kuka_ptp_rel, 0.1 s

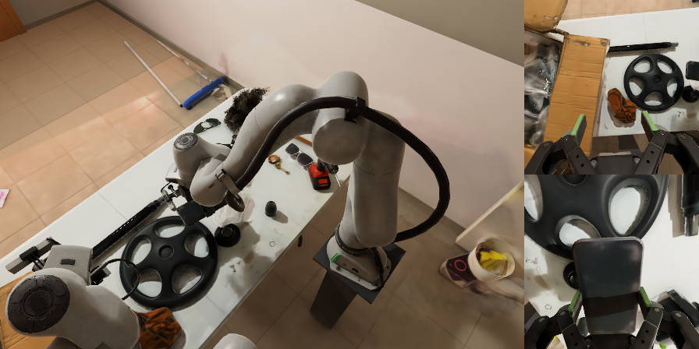R joints 36 11 -8 -132 3 143 -49, 466 -56 122, 1 0 -100, 98 -22 1, 87. L joints 6 -62 5 -161 1 126 11, 347 364 396, 46 2 -89, 0 -100 -2, 90. Camera -98 266 1125, 40 -45 -80, -75 -66 0

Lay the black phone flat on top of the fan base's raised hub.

R: PTP_REL {A1 0.65, A2 1.04, A3 0.70, A4 1.56, A5 -0.14, A6 -0.64, A7 0.66}
R: GRIP(59.9)
